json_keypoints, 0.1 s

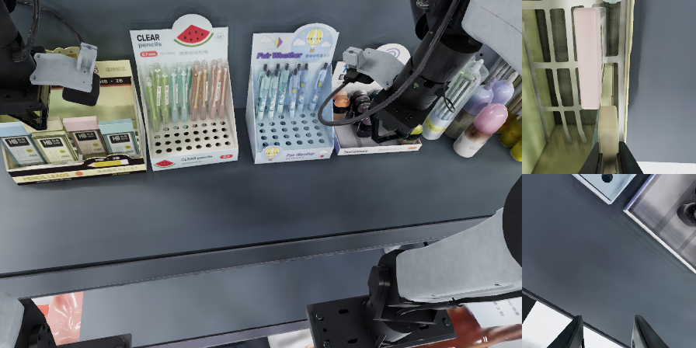R 248 -277 143, 16 2 -99, 62 -78 8, 30. L 328 233 134, 4 2 -100, -100 -4 -4, 9. Camera -91 15 554, 55 -17 -82, -18 -98 9
{"right": {"points": [229.8, -279.6, 261.4, 233.2, -257.9, 140.9, 263.8, -296.7, 144.9]}, "left": {"points": [323.3, 230.7, 253.5, 313.1, 232.4, 133.1, 342.2, 233.5, 134.1]}}

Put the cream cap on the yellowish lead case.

{"right": {"points": [229.8, -279.6, 261.6, 233.0, -257.6, 141.0, 264.0, -296.9, 145.1]}, "left": {"points": [323.5, 230.5, 253.0, 316.6, 232.1, 132.7, 339.2, 232.8, 133.6]}}
